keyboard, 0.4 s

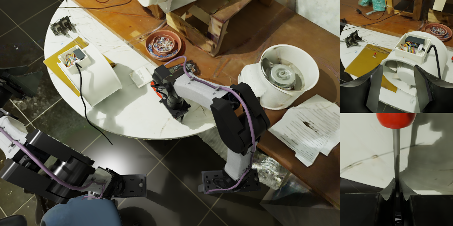R 42 771 295, -1 100 1, 82 0 58, 5. L -417 516 351, 36 1 93, 93 -2 -36, 50. Camera 798, 0 92 38, 100 0 0

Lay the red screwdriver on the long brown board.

R> d1 s1 k1 x5
